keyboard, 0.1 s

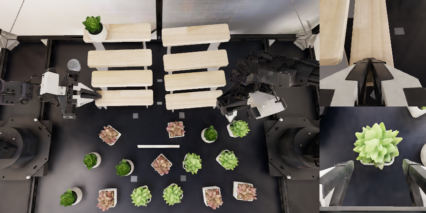R 256 628 95, 18 82 -55, -95 0 -31, 57. L -209 647 173, 92 39 2, 2 1 -100, 0. Camera 713, 0 98 21, 100 0 0

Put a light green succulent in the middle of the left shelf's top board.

R> d1 f7 s2
